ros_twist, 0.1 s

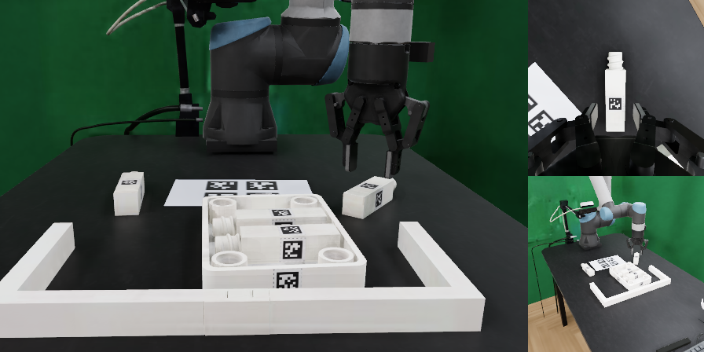R 385 148 64, -1 0 -100, 67 74 0, 48. Camera 1030 -74 232, -96 12 -27, 12 99 1

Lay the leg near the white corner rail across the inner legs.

twist: {linear: {x: -0.014, y: 0.011, z: -0.018}, angular: {x: -0.01, y: 0.02, z: 0.03}}
gripper: {position: 0.048}
